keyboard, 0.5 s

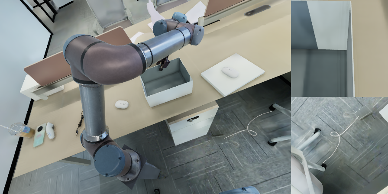R 442 343 70, 23 89 40, -86 -1 52, 87. L -70 640 645, -48 87 -13, -25 0 97, 54. Camera 1012, -21 82 53, 97 25 0

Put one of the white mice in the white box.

L> d13 r21 w3 z28
